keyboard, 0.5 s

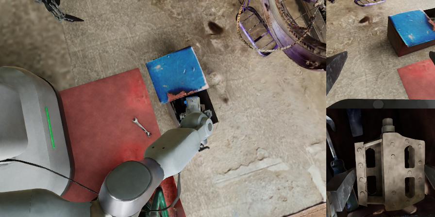R 145 1034 163, 14 94 30, 98 -17 10, 85. L -265 720 477, 83 56 1, 2 0 -100, 101. Camera 1110, 0 98 17, 100 0 0

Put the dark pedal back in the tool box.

R> a1 f33 x40
